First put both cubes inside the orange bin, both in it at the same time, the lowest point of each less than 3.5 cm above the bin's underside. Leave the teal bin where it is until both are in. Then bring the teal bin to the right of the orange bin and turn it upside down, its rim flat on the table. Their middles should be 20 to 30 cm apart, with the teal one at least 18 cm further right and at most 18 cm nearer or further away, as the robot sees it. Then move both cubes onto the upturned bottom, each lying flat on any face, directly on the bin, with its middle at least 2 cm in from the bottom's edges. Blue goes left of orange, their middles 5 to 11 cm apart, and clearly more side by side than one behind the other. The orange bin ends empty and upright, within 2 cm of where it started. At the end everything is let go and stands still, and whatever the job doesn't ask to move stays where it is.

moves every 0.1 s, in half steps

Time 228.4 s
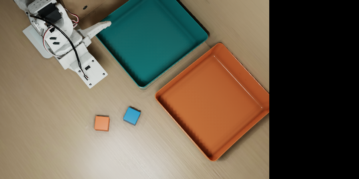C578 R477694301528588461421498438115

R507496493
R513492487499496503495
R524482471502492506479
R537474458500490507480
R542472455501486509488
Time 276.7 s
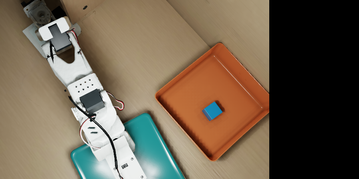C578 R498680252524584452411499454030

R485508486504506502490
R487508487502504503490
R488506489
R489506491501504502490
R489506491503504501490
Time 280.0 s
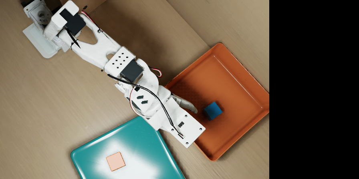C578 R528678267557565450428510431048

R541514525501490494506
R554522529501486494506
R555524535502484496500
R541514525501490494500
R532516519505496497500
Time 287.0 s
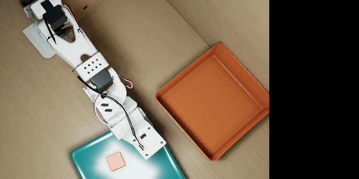C578 R509681260544567440421498439031

R492506496
R493504497500504500514
R492502496500504500513
R493502497500502500511
hold
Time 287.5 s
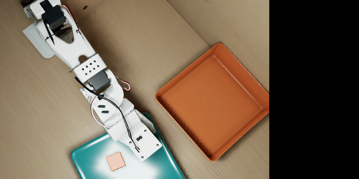C578 R507682259543567440420498441043

hold
hold
hold
R487478516
R475456531501502497500
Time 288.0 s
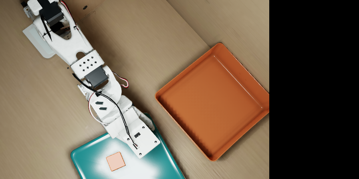C578 R506679261543566439420498441043

R469438540
R468434541
R476422529499502498512
R484414519499502498512
R494442509498502497508
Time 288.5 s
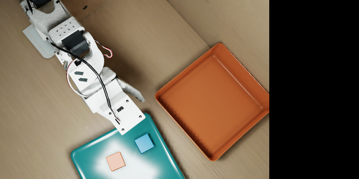C578 R499662269542567439419498442054

R499480503
hold
hold
hold
hold
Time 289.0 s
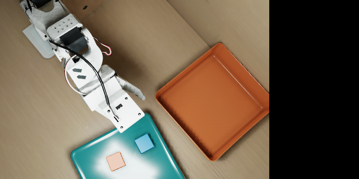C578 R499660269542567439419498442055

hold
hold
hold
hold
hold
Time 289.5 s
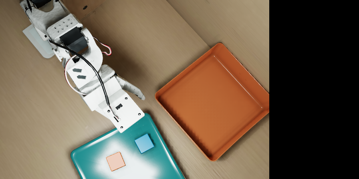C578 R499661269542567439419498442055

hold
hold
hold
hold
hold
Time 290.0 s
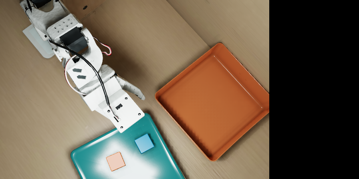C578 R499661269542567439419498442055

done
